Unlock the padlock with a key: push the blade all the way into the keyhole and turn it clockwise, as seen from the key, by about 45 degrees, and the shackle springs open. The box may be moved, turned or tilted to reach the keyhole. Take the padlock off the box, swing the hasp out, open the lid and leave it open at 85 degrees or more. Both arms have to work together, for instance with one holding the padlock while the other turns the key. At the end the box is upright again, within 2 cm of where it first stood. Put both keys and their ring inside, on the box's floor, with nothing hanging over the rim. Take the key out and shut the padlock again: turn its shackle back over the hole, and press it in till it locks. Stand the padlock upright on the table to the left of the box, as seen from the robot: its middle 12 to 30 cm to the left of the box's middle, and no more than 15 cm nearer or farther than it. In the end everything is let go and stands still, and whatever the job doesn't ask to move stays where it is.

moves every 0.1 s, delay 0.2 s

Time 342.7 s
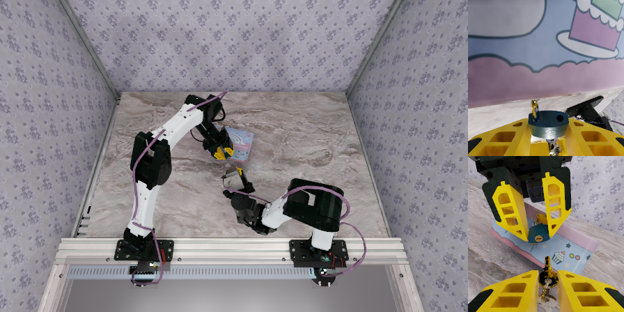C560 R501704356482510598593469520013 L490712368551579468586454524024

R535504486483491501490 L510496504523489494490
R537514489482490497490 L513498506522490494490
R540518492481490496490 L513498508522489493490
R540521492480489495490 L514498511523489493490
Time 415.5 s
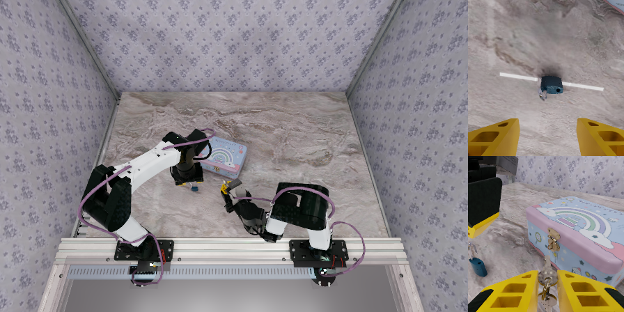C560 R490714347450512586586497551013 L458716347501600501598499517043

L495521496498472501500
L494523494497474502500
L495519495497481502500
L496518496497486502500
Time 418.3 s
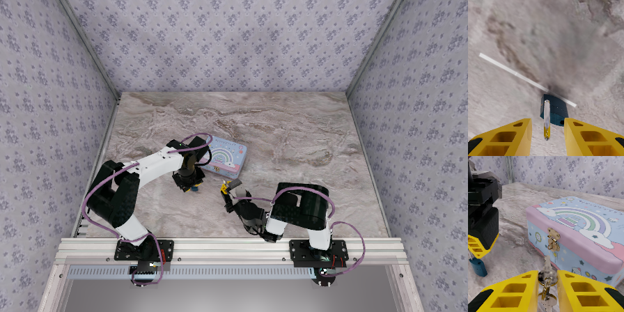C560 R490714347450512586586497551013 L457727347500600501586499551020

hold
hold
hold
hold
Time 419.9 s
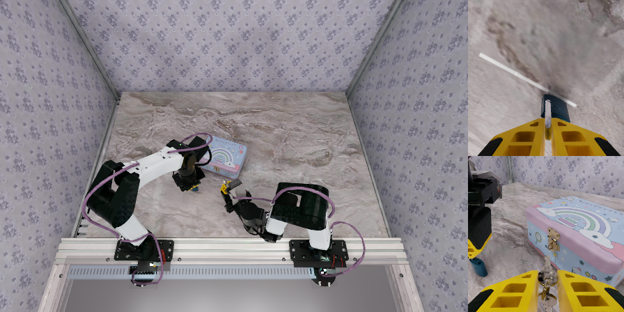C560 R490714347450512586586497551013 L457727347501600501585499552004

L502482499495476495500
L502480498495474494500
L501480496494473494500
R488502502 L500480493494473493500
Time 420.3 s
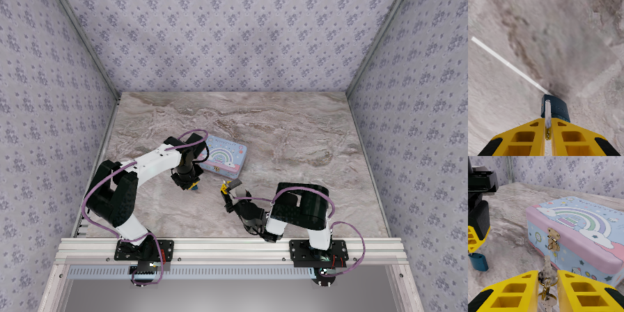C560 R490714347450512586586497551013 L457724347505600497572498569004

R476504504 L499478492495473493500
R466506505 L499477492496473493500
R464508504 L499476491496473493500
R468509502 L499478490495475493500
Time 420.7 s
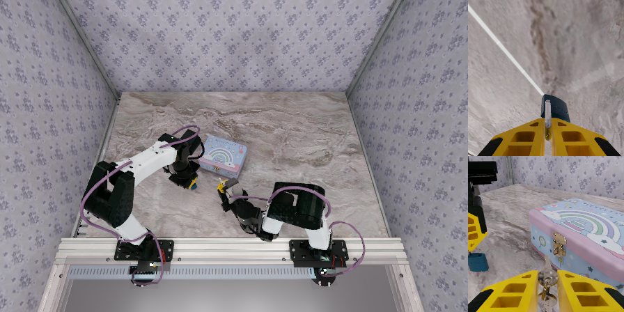C560 R484714349451511586587498550013 L456721346511599494551500586004

R471509500 L498481490495478494500
R476509498 L499483490495481495500
R484508497 L500487491497487496500
R487508496 L500488491497489496500
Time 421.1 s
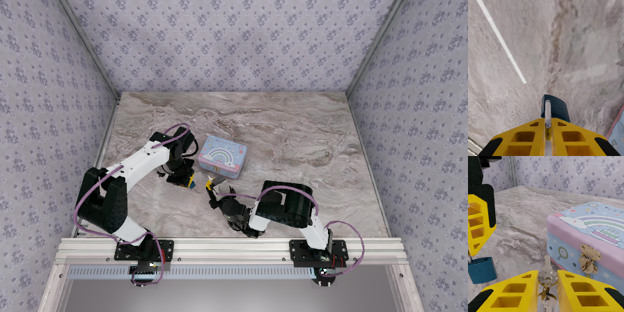C560 R474716352451510587587498549013 L455717345517598494529501596004

R488507496 L499489492498491497500
R486506496 L498489491498491497500
R487505496 L499490491498492497500
R487505496 L499491491498493497500
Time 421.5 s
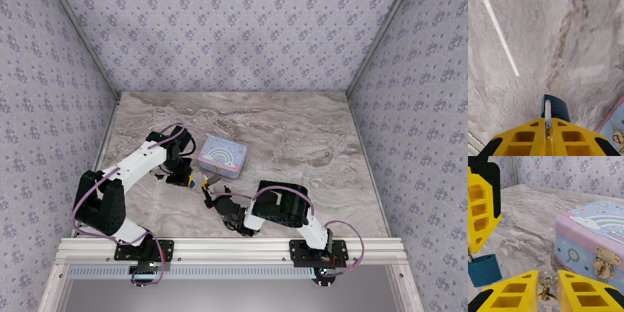C560 R471717352451511587587497549013 L455715345520598494520502598004

R488506495 L498492490497493497500
R487506495 L498493490497493498500
R490506494 L498493490497495498500
R493505495 L499494490498497498500
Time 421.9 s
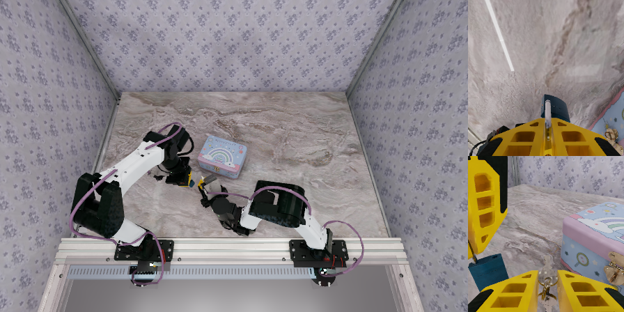C560 R468717353451511587587497549013 L455714345522597495513503599004

R496504494 L499495490498498499500
R496504494 L499495491
R496503495 L499495491
R496503494 L499496491
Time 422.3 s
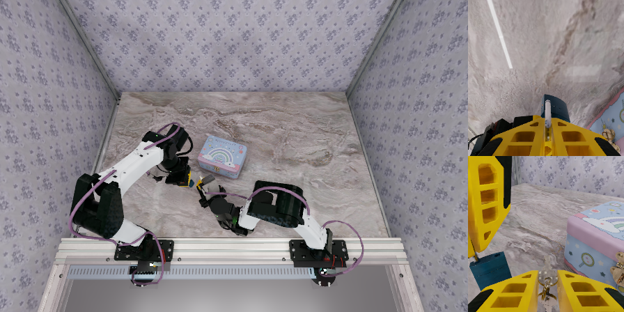C560 R467718353451511587587497549013 L455713345523597494510503599004

R496503495 L499498493
R498502497 L500500496
hold
hold
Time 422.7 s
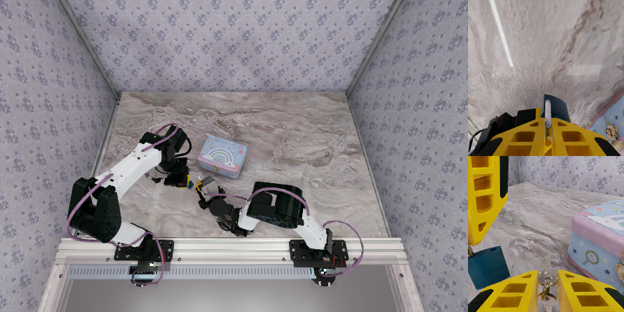C560 R466719351450512586586496550013 L455712343524597494509504599004

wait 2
L505501499
L509501498
L511501498
L511501499
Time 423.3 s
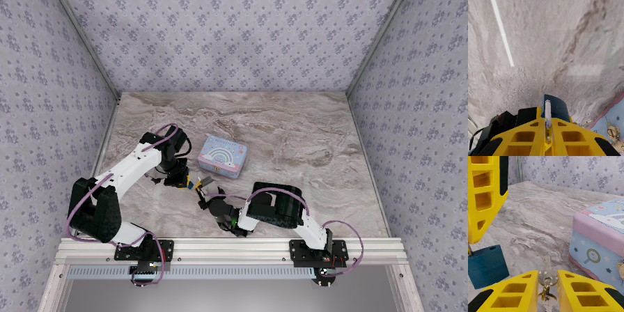C560 R466719351450512586586496550013 L455712342524597493509505599004

L511501500
L511501501
L512501502
L510501504
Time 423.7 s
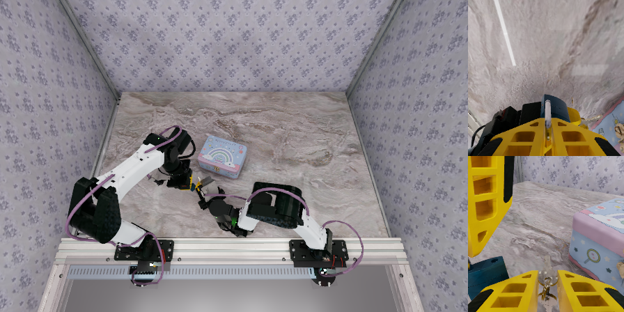C560 R466719351450512586586496550013 L458712340523597492509506599004

L509501505507521497500
L508501505513542495500
L508500505517560493500
L509500505519570492500
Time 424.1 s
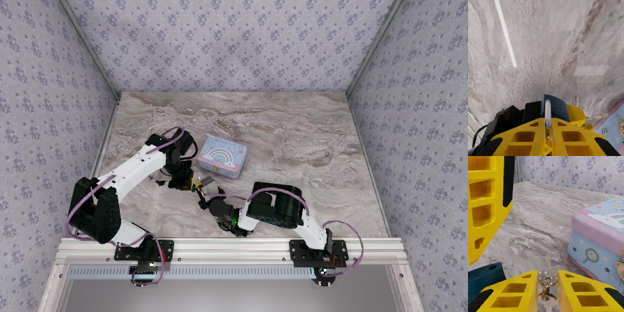C560 R466719352451512586587496550013 L458712340522597492519504598004

L511500504520576491500
L512499503519578490500
L513499503514559491500
L514499502509539491500
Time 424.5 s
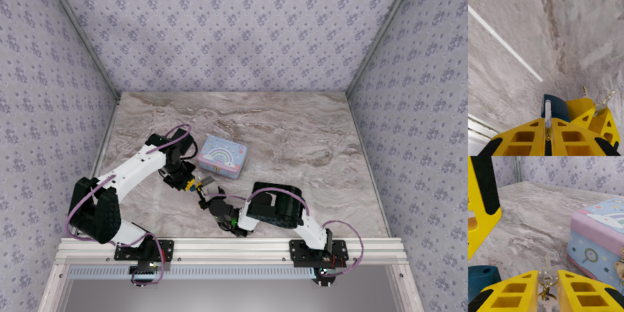C560 R467719352451512587587496549013 L456713341520598494573489567004

L515499502505523492500
L515499502503514493500
L515499502502510493500
L515499502502508493500
